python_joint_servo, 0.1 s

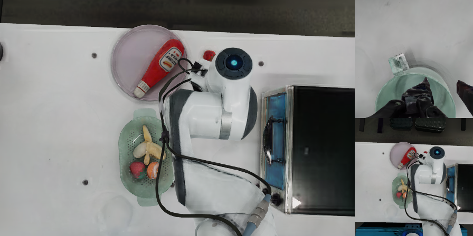R joints -14 29 5 -108 -10 130 -107, 588 -118 129, -11 -4 -99, 95 27 -12, 34. Camera 509 24 1058, 4 -3 -100, 2 -100 3
arm.servo_j([-0.246, 0.511, 0.086, -1.881, -0.178, 2.272, -1.873])
arm.gripper.move(0.034)

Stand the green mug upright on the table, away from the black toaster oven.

arm.servo_j([-0.266, 0.563, 0.087, -1.795, -0.181, 2.234, -1.940])
arm.gripper.move(0.035)
